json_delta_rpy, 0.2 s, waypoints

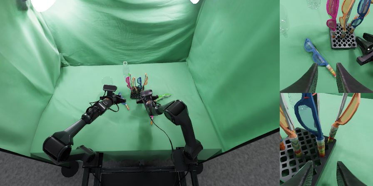R 431 -53 42, 86 21 -46, 25 -97 2, 28. L 332 130 185, 66 -26 -70, -24 -96 14, 28. Camera -170 -18 1026, 53 0 -85, -2 -100 -2

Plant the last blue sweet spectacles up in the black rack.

{"right": {"position": {"x": -14.8, "y": -1.8, "z": 17.1}, "rotation": {"roll": 7.9, "pitch": 6.7, "yaw": -0.6}}, "left": {"position": {"x": 5.8, "y": -10.3, "z": -23.4}, "rotation": {"roll": -1.3, "pitch": 11.4, "yaw": 5.9}}}
